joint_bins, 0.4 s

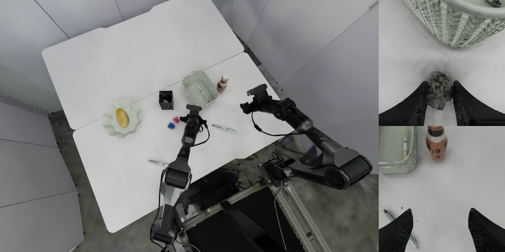R joints 2 81 -54 0 36 0, 348 -296 188, 52 1 -85, 4 -100 1, 65. L joints -42 136 -99 9 27 -14, 436 -49 20, 40 -28 -87, -56 -83 0, 27. Camera 204 111 924, 21 -12 -97, -43 -90 2

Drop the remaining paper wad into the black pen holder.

128 128 128 128 128 128 172 128 118 121 125 144 132 0
